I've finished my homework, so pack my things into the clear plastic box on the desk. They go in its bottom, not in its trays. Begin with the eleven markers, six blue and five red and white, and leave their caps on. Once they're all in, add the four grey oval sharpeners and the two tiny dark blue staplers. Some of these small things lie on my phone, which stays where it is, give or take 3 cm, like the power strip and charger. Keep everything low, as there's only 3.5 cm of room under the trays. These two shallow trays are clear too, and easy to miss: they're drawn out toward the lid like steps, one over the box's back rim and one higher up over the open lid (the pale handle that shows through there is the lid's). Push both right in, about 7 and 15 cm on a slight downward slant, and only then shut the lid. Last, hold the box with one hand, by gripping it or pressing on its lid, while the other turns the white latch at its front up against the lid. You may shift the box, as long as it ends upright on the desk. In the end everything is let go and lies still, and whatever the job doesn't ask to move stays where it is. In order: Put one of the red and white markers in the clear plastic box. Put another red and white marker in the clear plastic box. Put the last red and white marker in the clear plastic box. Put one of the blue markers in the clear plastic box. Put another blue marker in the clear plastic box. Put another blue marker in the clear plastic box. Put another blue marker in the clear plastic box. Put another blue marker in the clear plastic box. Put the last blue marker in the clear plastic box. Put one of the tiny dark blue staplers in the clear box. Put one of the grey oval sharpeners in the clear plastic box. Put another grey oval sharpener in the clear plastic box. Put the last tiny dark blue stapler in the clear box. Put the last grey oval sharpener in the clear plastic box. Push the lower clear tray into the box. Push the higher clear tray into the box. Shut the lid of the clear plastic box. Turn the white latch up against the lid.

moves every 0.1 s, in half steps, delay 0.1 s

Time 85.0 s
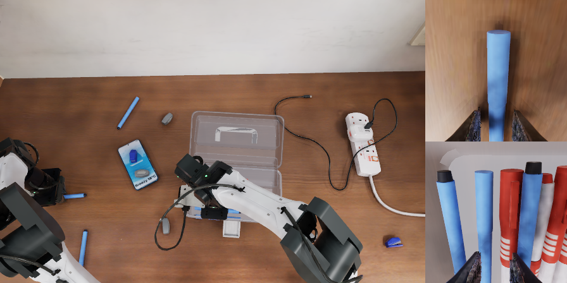C563 R498714306503600507506493600020 L381719314504600499492501600017

L500500498498502502491
L500500498498502502491
L500500498498502502491
R504472498 L504470498
R508444496 L506440498
R508400496 L542412500500536502491
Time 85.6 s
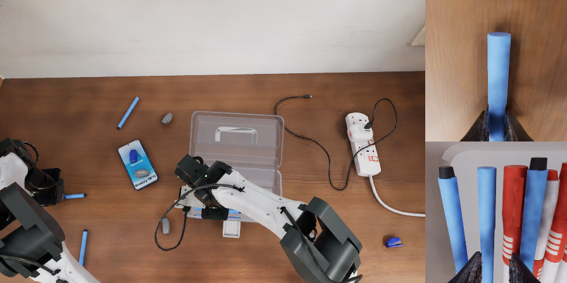C563 R499714306504600506506494600019 L381719314504600498491502600011

R500356506509500510500 L573388512508568504491
R532350504515526517505 L615384514514606503491
R566362499517554521505 L644400503512628499491
R617416484511586519508 L658424490506640496491
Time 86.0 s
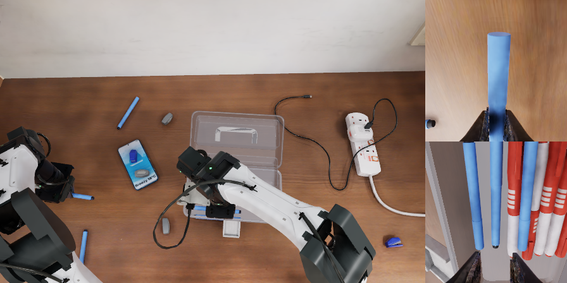C563 R504699303506600504511496599022 L395707313502600494525505597011

R647468468503606516506 L659438486504644494491
R658500462499616514508 L657438484504646494491
R652504462501622516506 L657436484506646492491
R646500462501622516508 L659434484506646492491
